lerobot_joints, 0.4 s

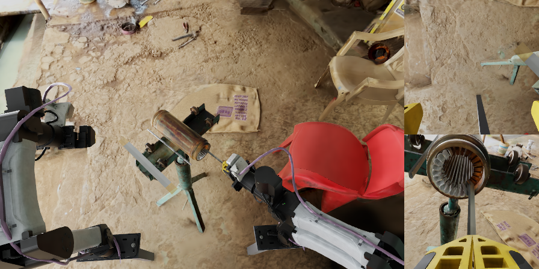R joints 42 45 12 16 0 -12, 223 -113 847, 71 63 -30, 70 -69 20, 0. L joints 13 78 97 -84 5 11, 272 357 992, 42 0 -91, 1 -100 0, 94. Camera -92 -19 1583, 52 -2 -86, -6 -100 -1
{"right_j1.pos": 41.5, "right_j2.pos": 44.8, "right_j3.pos": 11.6, "right_j4.pos": 15.8, "right_j5.pos": 0.0, "right_j6.pos": -12.3, "right_grip.pos": 0, "left_j1.pos": 12.6, "left_j2.pos": 78.2, "left_j3.pos": 96.7, "left_j4.pos": -84.3, "left_j5.pos": 5.0, "left_j6.pos": 10.7, "left_grip.pos": 100}

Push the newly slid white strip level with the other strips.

{"right_j1.pos": 41.7, "right_j2.pos": 45.7, "right_j3.pos": 12.0, "right_j4.pos": 16.4, "right_j5.pos": 0.3, "right_j6.pos": -12.4, "right_grip.pos": 0, "left_j1.pos": 12.6, "left_j2.pos": 78.2, "left_j3.pos": 96.7, "left_j4.pos": -84.3, "left_j5.pos": 5.0, "left_j6.pos": 10.7, "left_grip.pos": 100}
